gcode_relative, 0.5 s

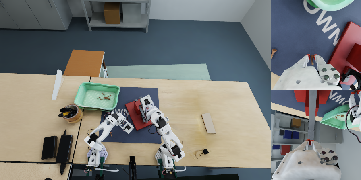R 203 -52 200, 73 43 -53, -52 85 -2, 0. L 178 63 49, 18 -12 -98, 73 -65 21, 9. Camera -103 -3 871, 52 -1 -85, 2 -100 2

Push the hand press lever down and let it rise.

T2 G91 G1 X-5.9 Y-40.2 Z6.9 A-9.1 B-8.1 C-3.5 S0.0
